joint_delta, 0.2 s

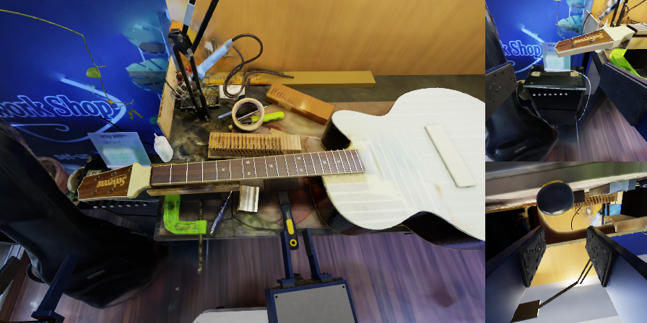R joints -83 92 12 -74 -89 73 -68, 426 -67 50, 100 7 3, -8 99 14, 42. L joints -43 -90 108 -145 32 34 -20, 385 396 110, 92 1 -38, 1 -100 0, 86. Camera 365 56 535, 45 -3 -89, -3 -100 2

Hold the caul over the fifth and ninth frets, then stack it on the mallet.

R482497509428532494648499
